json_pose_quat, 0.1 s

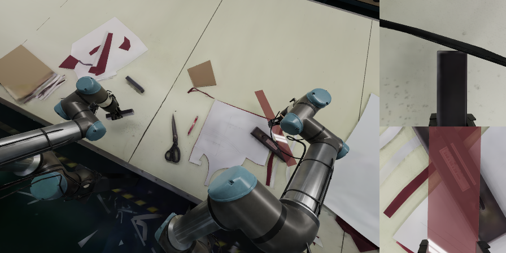R 746 -496 111, 0 1 -100, -65 76 0, 52. L 434 342 78, 0 0 -100, 78 62 0, 30. Camera 294 -178 920, 28 13 -95, 42 -91 0
{"right": {"position": [0.746, -0.496, 0.111], "rotation": [0.001, -0.344, 0.939, 0.003], "gripper": 0.052}, "left": {"position": [0.434, 0.342, 0.078], "rotation": [0.001, 0.436, 0.900, 0.001], "gripper": 0.030}}

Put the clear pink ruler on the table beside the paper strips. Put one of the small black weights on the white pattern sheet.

{"right": {"position": [0.773, -0.582, 0.110], "rotation": [0.002, -0.341, 0.940, -0.002], "gripper": 0.041}, "left": {"position": [0.473, 0.229, 0.077], "rotation": [0.000, 0.435, 0.900, 0.000], "gripper": 0.008}}
